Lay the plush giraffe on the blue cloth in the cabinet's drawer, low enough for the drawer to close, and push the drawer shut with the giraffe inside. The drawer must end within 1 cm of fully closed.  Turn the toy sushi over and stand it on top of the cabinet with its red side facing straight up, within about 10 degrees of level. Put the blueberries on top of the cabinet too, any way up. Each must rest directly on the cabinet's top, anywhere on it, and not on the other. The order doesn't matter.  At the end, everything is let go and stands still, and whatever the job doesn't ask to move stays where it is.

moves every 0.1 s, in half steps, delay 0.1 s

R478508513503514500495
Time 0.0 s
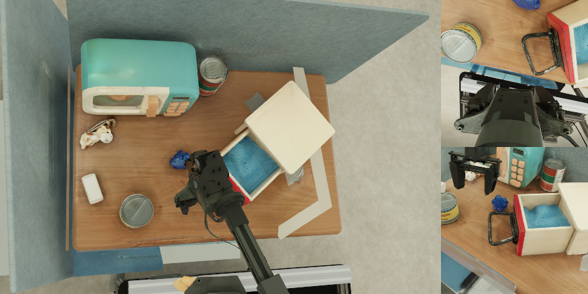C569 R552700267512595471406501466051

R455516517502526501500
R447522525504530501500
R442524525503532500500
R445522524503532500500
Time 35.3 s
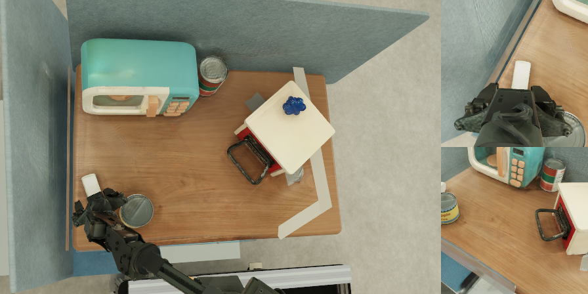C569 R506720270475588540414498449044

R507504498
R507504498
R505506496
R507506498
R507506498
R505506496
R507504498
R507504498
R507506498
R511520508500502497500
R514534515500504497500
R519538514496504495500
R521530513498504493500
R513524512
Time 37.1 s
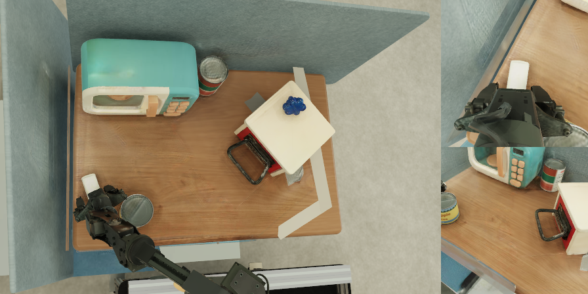C569 R506729272476588540413499450044

R505516506500502500500
R506512505501502498494
R508510503500500497494
R508506503500500497488
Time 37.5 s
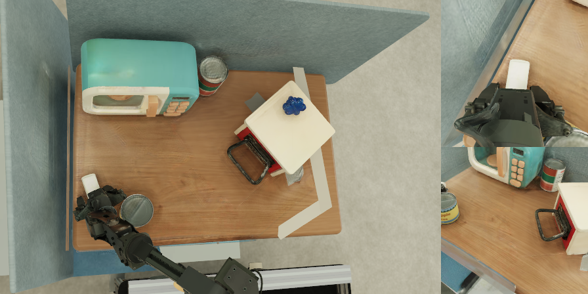C569 R506731272475588540413498450040

R508506503500502497488
R509504504500502497488
R509504504500502497488
R508502503500502497488
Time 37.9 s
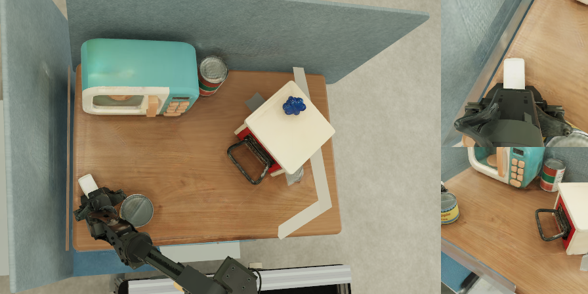C569 R506732273475588540413498450027

R509504501500500497494
R508504503500502497494
R508504503500502497494
R508502503500502497504
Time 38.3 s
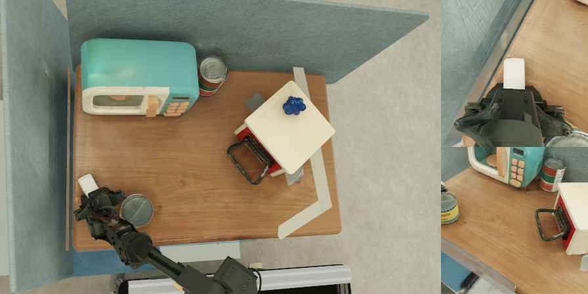C569 R506732273475588540413498450027

R508502503
R508502503
R508502503
R508504503
R508502503
R508502503
R512470507502502494500
R516436509503500492500
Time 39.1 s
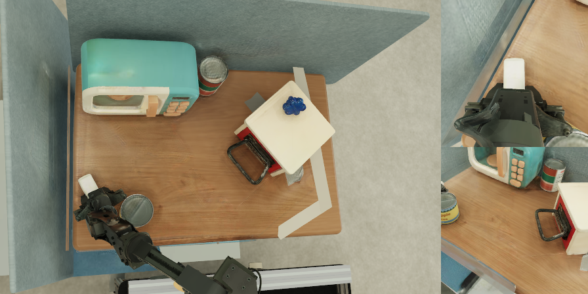C569 R506731272476589539414499449027

R523428509499498482500
R528428513498494472500
R533436512496494468500
R535440510495492466500
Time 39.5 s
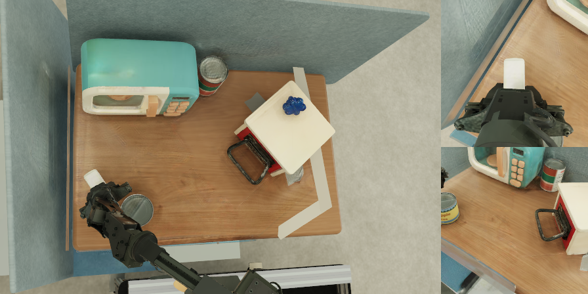C569 R511720274490592538419514444027

R535438510494492468500
R533438509494492468500
R535442510495492466500
R536444512496492465500
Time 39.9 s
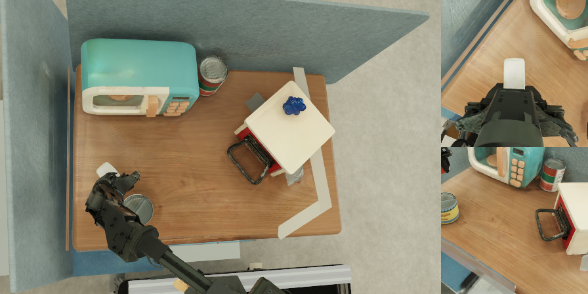C569 R517708276511593535429532437027

R539448511496490465500
R542452511496490465500
R546458511496492465500
R549460511494492464500
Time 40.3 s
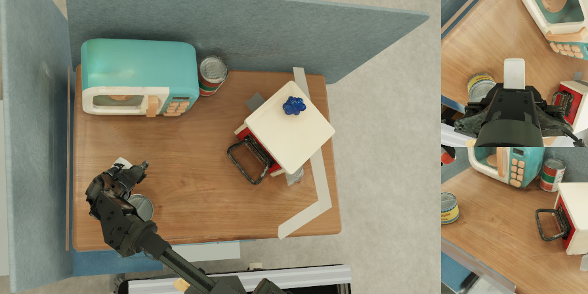C569 R524699278532589533445546430027

R552464511494492464500
R553468512494492464500
R559474511493492462500
R566482508493492462500
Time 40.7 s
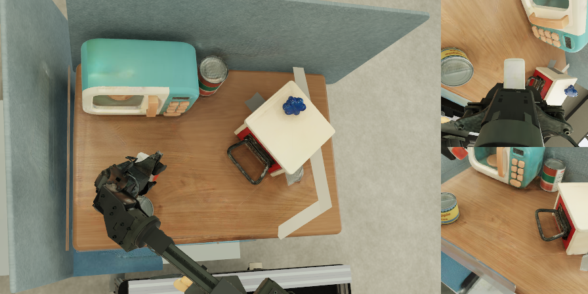C569 R534692281553577535467556424027

R569484508491492461500
R569486508491492461500
R568490512493490462500
R569494514493490462500
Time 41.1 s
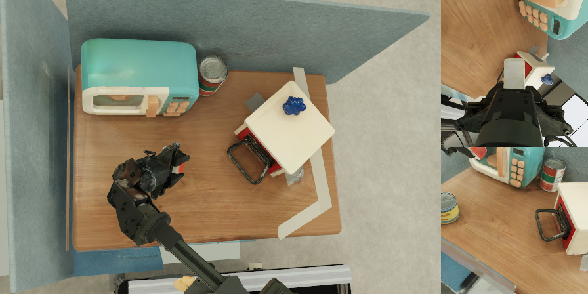C569 R545689284568562539490560421027

R571496512493492462500
R571496512493494462500
R573496511493494462500
R575496510493492462500
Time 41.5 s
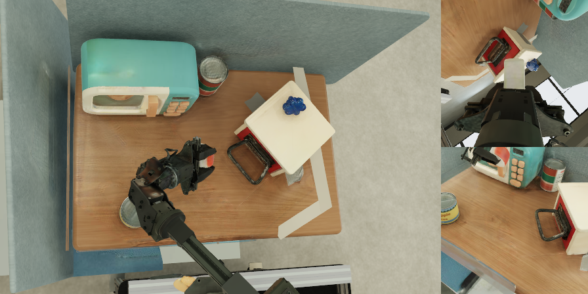C569 R557688287579545542510558419027

R579500511492492464500
R579502513492494464500
R557502507494498478500
R555508506492498477500
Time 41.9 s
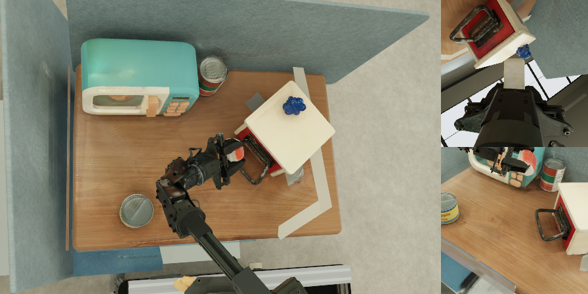C569 R570688291584527547528551419027

R565510510492492467500
R575514510490494463500
R574514507490496463500
R566514504491496461500
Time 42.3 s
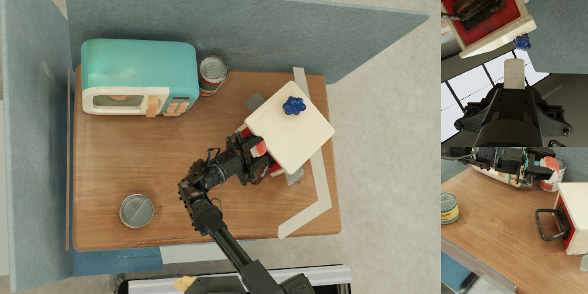C569 R581688294584510553546540421027

R563514502493496462500
R558516502491496461500
R554518500491496461500
R552522501492496467500
